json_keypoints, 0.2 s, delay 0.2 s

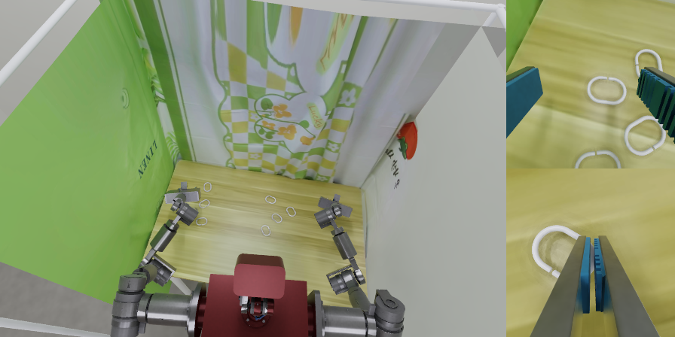R 569 -356 30, 52 -18 -83, -32 -95 1, 3. L 562 360 83, 63 10 -77, 17 -99 1, 73. Camera -97 14 1341, 54 3 -84, 7 -100 1
{"right": {"points": [506.2, -333.6, 129.7, 572.3, -344.7, 29.5, 564.9, -366.4, 29.6]}, "left": {"points": [486.6, 347.7, 175.1, 570.1, 314.1, 83.1, 554.2, 406.2, 82.4]}}

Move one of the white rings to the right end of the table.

{"right": {"points": [506.4, -333.3, 118.8, 572.3, -345.3, 18.7, 565.9, -364.3, 18.8]}, "left": {"points": [486.6, 347.7, 175.2, 570.1, 314.0, 83.1, 554.2, 406.3, 82.5]}}
